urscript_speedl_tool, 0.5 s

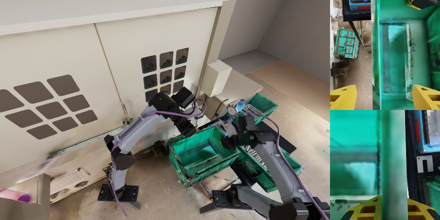R 336 665 353, -20 89 40, 91 3 41, 10. L 118 532 355, 52 85 10, 38 -13 -92, 54. Camera 858, 1 75 66, 100 -1 0

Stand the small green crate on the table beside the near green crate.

speedl(in_tool([0.000, 0.000, 0.000, 0.00, 0.00, 0.00]), a=5) # right
rq_move(255) # right
speedl(in_tool([0.002, 0.000, 0.000, -0.01, 0.00, 0.01]), a=5) # left
rq_move(104) # left
